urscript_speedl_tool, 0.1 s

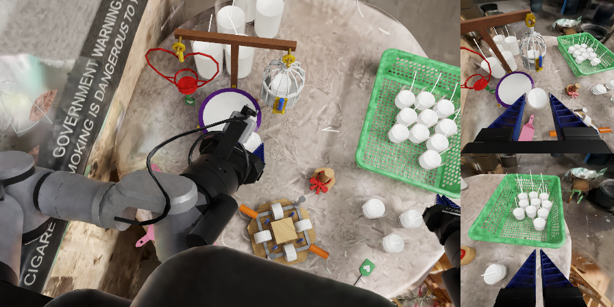R 472 806 166, 17 64 75, 98 0 -22, 11. L 40 692 262, 44 58 69, 84 0 -54, 50. Camera 914, 0 95 32, 100 0 0

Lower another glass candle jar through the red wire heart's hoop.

speedl(in_tool([0.000, 0.000, 0.000, 0.00, 0.00, 0.00]), a=5) # right
rq_move(229) # right
speedl(in_tool([0.005, -0.104, 0.006, 0.17, 0.01, -0.20]), a=5) # left
rq_move(160) # left
